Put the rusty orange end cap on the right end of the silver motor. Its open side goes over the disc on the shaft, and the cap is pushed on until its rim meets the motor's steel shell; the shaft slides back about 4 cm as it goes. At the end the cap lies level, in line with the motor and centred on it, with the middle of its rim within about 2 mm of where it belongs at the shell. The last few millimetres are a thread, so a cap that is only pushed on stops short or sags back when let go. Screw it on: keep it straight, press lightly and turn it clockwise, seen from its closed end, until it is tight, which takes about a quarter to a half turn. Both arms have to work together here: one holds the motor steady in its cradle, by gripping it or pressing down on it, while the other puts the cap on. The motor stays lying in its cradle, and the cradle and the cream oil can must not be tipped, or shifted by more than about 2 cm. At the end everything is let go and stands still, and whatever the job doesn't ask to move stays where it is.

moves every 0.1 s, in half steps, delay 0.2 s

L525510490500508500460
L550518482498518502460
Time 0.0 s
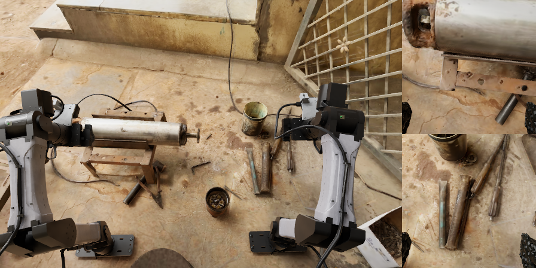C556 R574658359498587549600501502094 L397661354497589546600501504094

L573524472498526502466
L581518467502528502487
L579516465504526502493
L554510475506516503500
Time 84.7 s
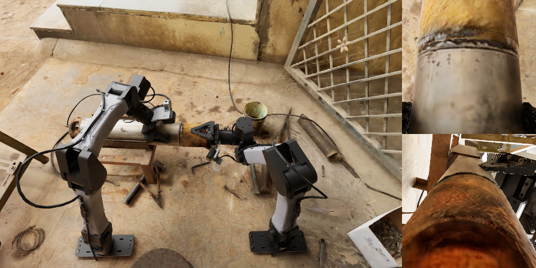C556 R487684373400500508499402482090 L467682375561579496493500400088

R483470507463502511490
R483470507461504511490
R483470507461504511490
R483470507461504511490
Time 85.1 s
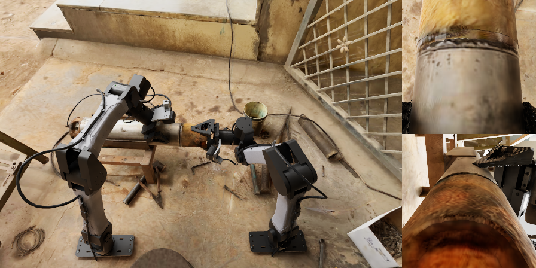C556 R487684373400500507500400500090 L467682375561579496493500400088

R483470507459504511490
R483470507459506511490
R483470507459506511490
R483470507457506510490
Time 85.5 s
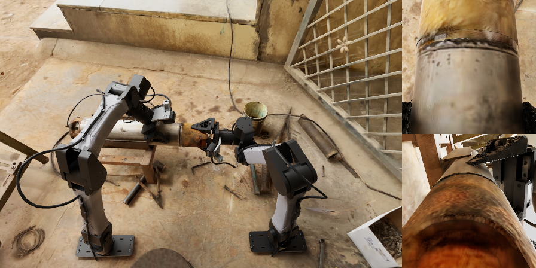C556 R487684373400500507501402518090 L467682375561579496493500400088

R483470507457506510490
R483470507457508510490
R483470507457508510490
R483470507455508510490
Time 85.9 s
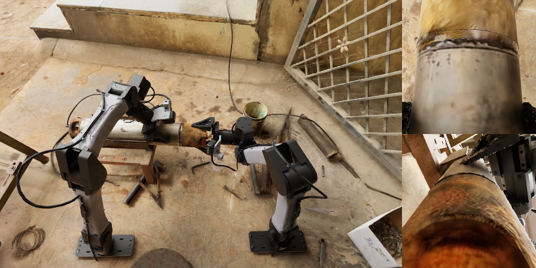C556 R487684373400500507503406535090 L467682375561579496493500400088

R483470507455508508490
R483470507453508508490
R484472505453510508490
R483472507451510508490
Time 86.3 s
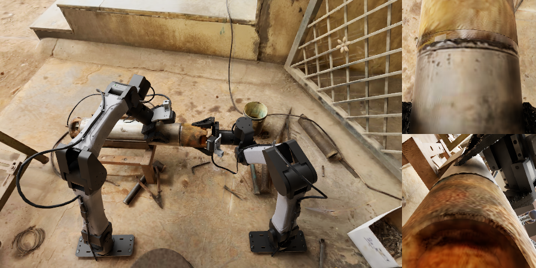C556 R487684373400500507504414551090 L467682375561579496493500400088

R483472507449510508490
R483472507447510508490
R500500500500500500490
R500500500500500500490
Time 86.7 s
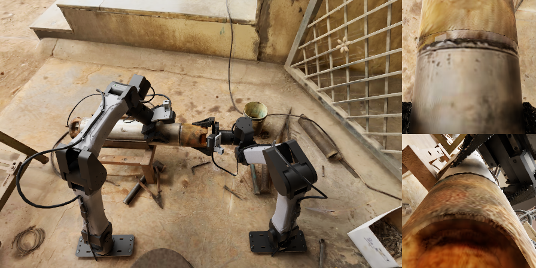C556 R487685373400500507504420560090 L467682375561579496493500400088

R498500500508500501490
hold
R496498500494500499490
R492496497482502498490
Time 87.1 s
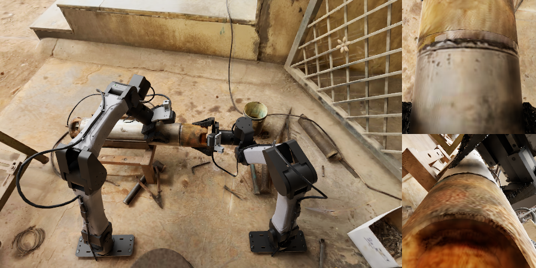C556 R487685373400500507504423563090 L467682375561579496493500400088

R492496497472502500490
R492496497462502499490
R492496497452502500490
R492498497446502501490
R492498497444502501490
R492496497444502501490
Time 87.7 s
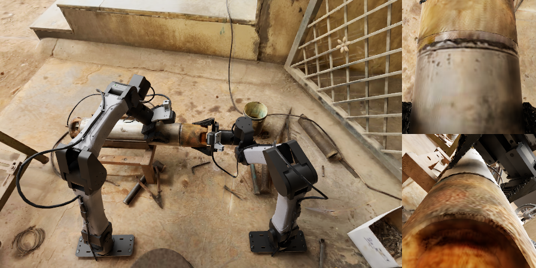C556 R487685373400501507504429571090 L467682375561579496493500400088

R500500500500500500490
R500500500500500500490
hold
hold
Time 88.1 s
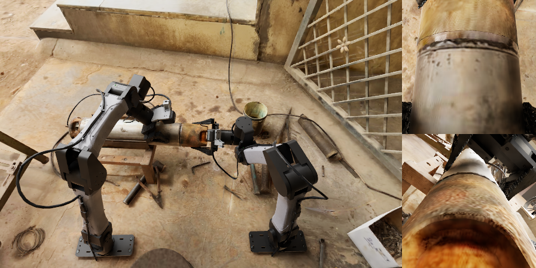C556 R487685373400501507505438578090 L467682375561579496493500400088

R496498500492500499490
R494498499482502498490
R494498497470502499490
R494498499460502501490
R494498497452500500490
R494498497446500501490
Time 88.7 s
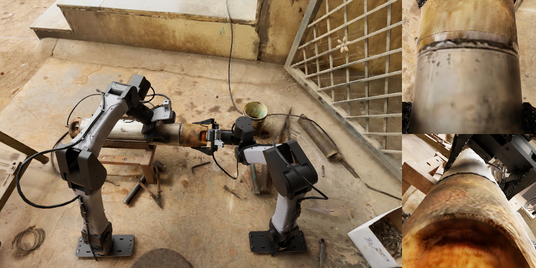C556 R487685373400501507505439579090 L467682375561579496493500400088

R494498497442502501490
R494498497440502501490
R500500500500500500490
R500500500500500500490
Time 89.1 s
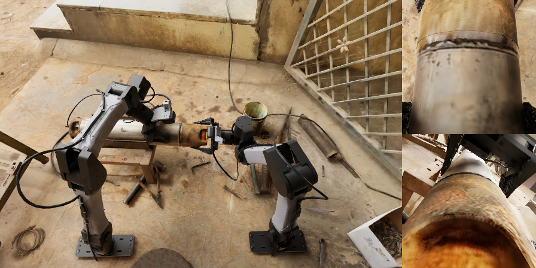C556 R487685373400501507505450586090 L467682375561579496493500400088

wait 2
R496498500494500499490
R494498497484500499490
R494498497474500500490
R494498497466500499490
R494498497456500500490
R494498497450500502490
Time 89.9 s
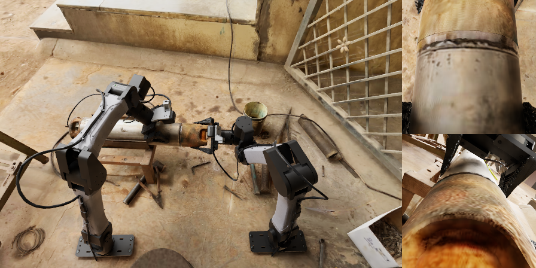C556 R487685373400501507505452588090 L467682375561579496493500400088

R494498497442500501490
R494498497438500503490
R494498497432500502490
R494498497426500502490
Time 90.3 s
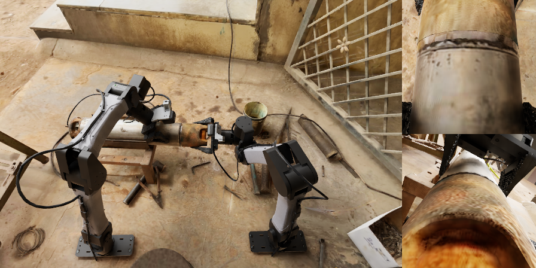C556 R487685373400501507506457590090 L467682375561579496493500400088

R494498497432500502490
R494498497436500502490
R494498497436500502490
R494498497436500502490
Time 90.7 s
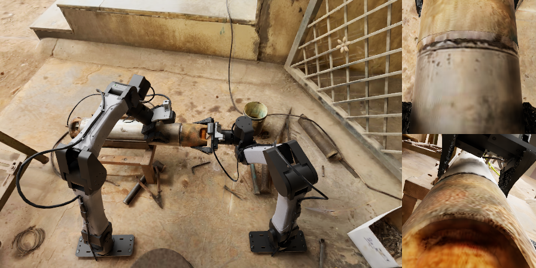C556 R487685373400501507506462592090 L467682375561579496493500400088

R494498497436500502490
R494498497436500502490
R494498497436500502490
R494498497436500502490
R494498497436500502490
R494498497436500502490
R494498497436500502490
R494498497436500502490
R494498497436500502490
R494498497430500502490
R492498497422500501490
R492498497415500503490
R492498497409500502490
R492498497409500502490
R492498497411500502490
R492498497411500502490
R492498497413500503490
R492500497413500503490
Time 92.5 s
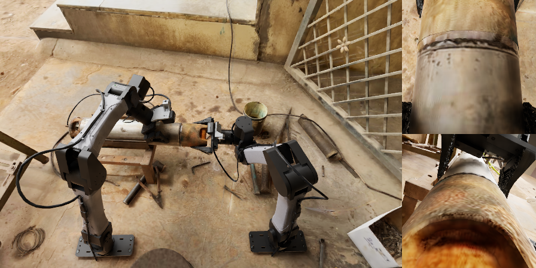C556 R487685373400501507506464593090 L467682375562579496493500400088

R492500497415500503490
R492500497415500503490
R492500497415500503490
R492500497415500503490
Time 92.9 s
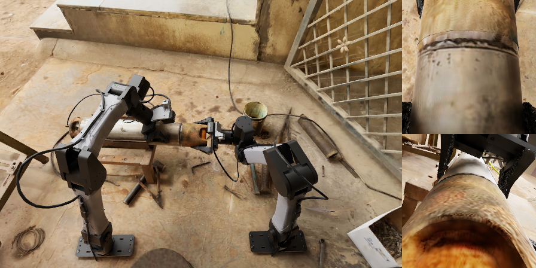C556 R487685373400501507506465593090 L467682375562578496494500400088

R492500497418500501490
R492500497418500501490
R494500497418500501490
R492500497418500501490
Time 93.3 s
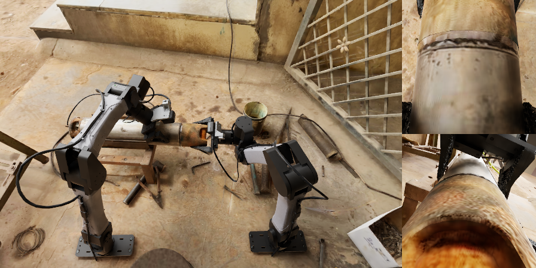C556 R487684373400501507506466594090 L467682375562578496494500400088

R496508498434500500490
R500516498448500500490
R502522498460500501490 L500502500500500502490
R506528497474500500490
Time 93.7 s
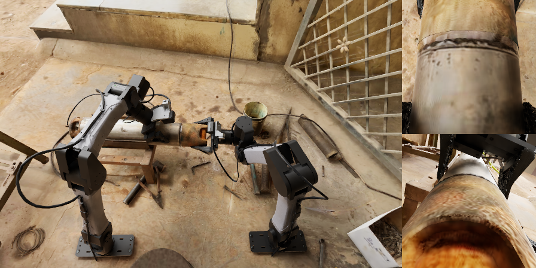C556 R487684373400501507506466594090 L467682375562578496494500400088

R508536497488500499490 L500500500
R512542497500500498490 L500500500500500500490
R512542497500500498514 L500500500500500500514
R510542497500500498506 L500500500500500500506
R508542495500500498506 L500500500500500500506
R508554497489500493500 L500496502
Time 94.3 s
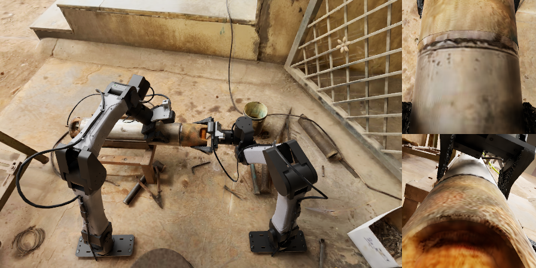C556 R487684373400500507506466594090 L467682375562578496494500400088

R508564501479502492500 L500496502
R508568503475504490500 L500496502
R532570501475504490500 L500466502503492494500
R558572501473504490500 L500434502503486488500
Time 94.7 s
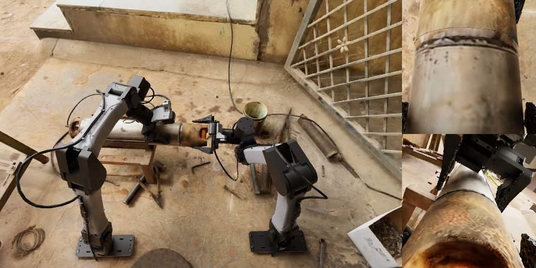C556 R487681372400496504505455589094 L467683374562578495494499400093

R580572499471504489500 L502406502504480482500
R576574499469506489500 L502402502508482483500
R579562497469510489500 L493388483508480479500
R581552493469514491500 L483380464508478475500
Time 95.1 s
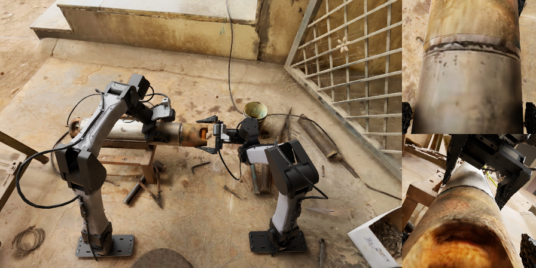C556 R492681372400496504505453588094 L467680375563578498499498400093

R589548494466518493500 L476372456508476473500
R566560484464510493500 L479392462508480477500
R550564480460506493500 L483412466506484478500
R542568478457502492500 L484434471502486480500
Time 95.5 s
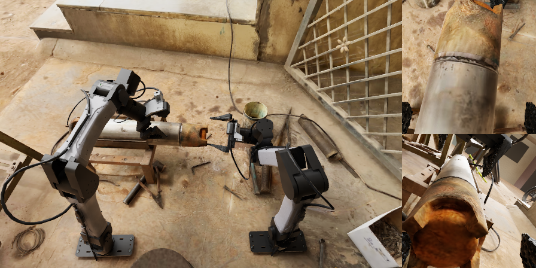C556 R503678374401495513514450586095 L465667372568573506509500400093

R542570476455504492500 L482442472502486482500
R540574477452502494500 L484436477506488482500
R532582479450500494500 L488434479510490483500
R526588480448500494500 L492440481512492483500
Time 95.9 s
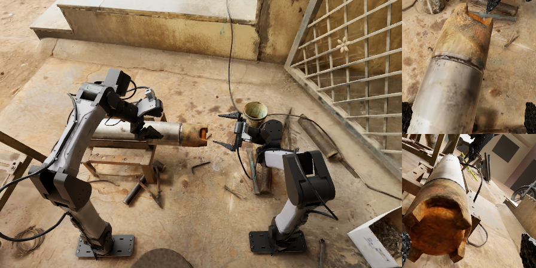C556 R510674374402494518518446582095 L463662367571570510517497401093

R524584480448500494500 L491446483509494485500
R522582478448500496500 L491446487511494485500
R524584480448500496500 L493446489511494485500
R524590482446498495500 L491446487511494485500
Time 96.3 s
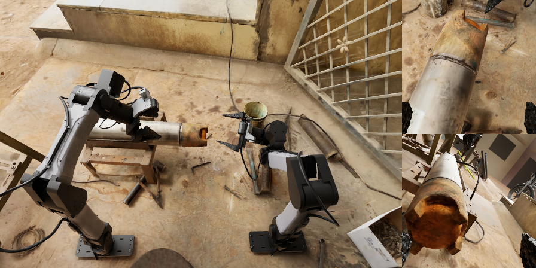C556 R513673374402494520520446582095 L461658365572568512520496402093

R517588483446498495500 L495448488513496487500
R514588481448496496500 L497454492513498489500
R510588481448496496500 L498460496513498489500
R508590483446496495500 L498462498513500489500
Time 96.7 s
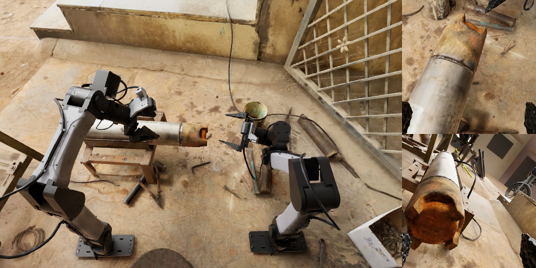C556 R515672374403494522522446581095 L460656363573567514523496403093

R508592483446496495500 L498462498513500489500
R508590483448496496500 L498460496513500489500
R508590483448496496500 L498460498513500489500
R508590483448496496500 L498460498513500491500
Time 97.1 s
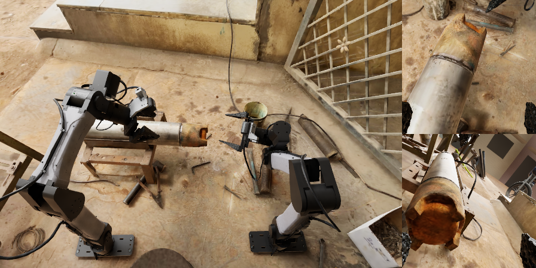C556 R515672373403494522522446582095 L460656363573566514523495403093

R508590483450496496500 L498460498513500491500
R508590483450496496500 L498460498513500491500
R508590483450496496500 L498460498513500491500
R508590483450496496500 L498460498513500491500
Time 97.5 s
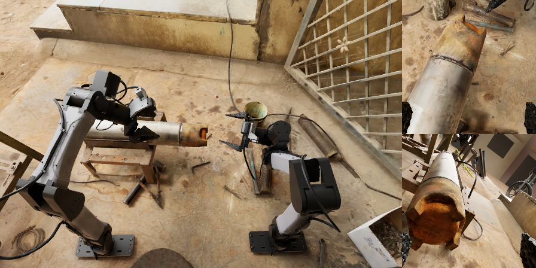C556 R515672373403495522522447582095 L460656363574566514523495403093

R508590483450496496500 L498462498513500491500
R508590483450496496500 L498464498513500493500
R507582487454496496500 L500474500510500495500
R505566492460498499500 L502484502506500497500
R502548496470498499500 L502488504
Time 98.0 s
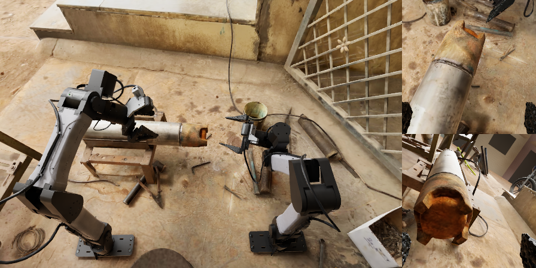C556 R515676372403497522521452585095 L460653362575564516523497403093

R502542500472498500500 L500490504
R502540500474498500500 L500490504
R502540502474500500500 L500490504
R500540502474500498500 L502490504
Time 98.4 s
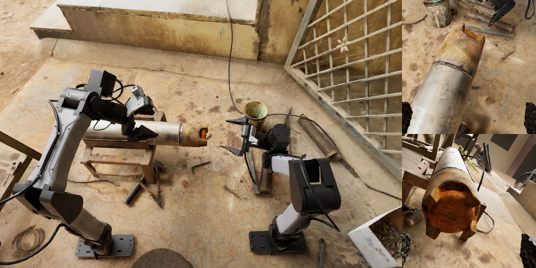C556 R516678371402498522520455587095 L460652362576563517523498403093

R500540502476500498500 L502490504
R500540502476500498500 L500490504
R500536502478500500500 L500492502
R500536502478500500500 L500492502
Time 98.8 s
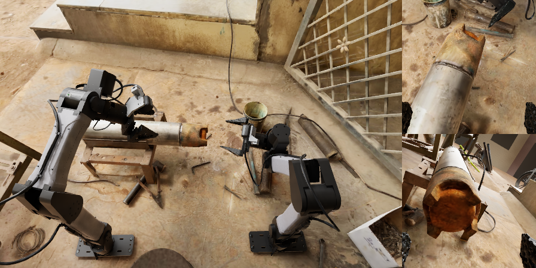C556 R516679371402498522520457588095 L460652363576563517523498403093

R500536502478500498500 L502492502
R500536502478500498500 L500492502
R500538502478500498500 L500492502
R500536502478500500500 L502492502
R500536502478500500500 L502492502
R500536502478500498500 L500492502
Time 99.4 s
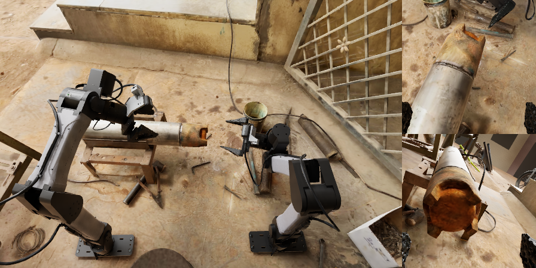C556 R516679371402498522520457588095 L460652363576563517523498403093

R500536502478500498500 L500492502
R500536502478500498500 L500492502
R500536502478500500500 L502492502
R500534502480500500500 L500492502
R500534502480500498500 L500494502
R500534502480500498500 L500494502
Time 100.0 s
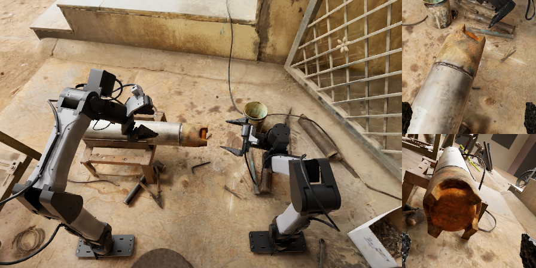C556 R516679371402498522520457588095 L460652363576563517523498403093

R500536502478500498500 L500494502
R500536502478500500500 L502494502
R500536502478500500500 L502494502
R500534502480500498500 L500494502
R500536502480500498500 L500494502
R500536502480500498500 L500494502
R500536502478500500500 L500494502
R500536502478500500500 L502496502
R500536502478500498500
R500536502478500498500
R500536502480500498500
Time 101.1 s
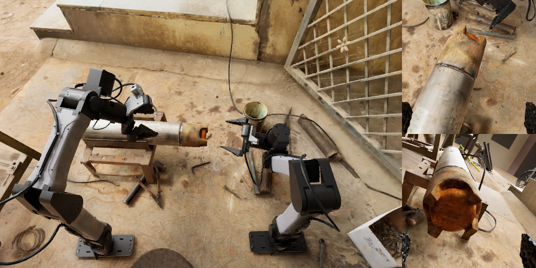C556 R516679371402498522520457588095 L460651363576563518523499403093

done
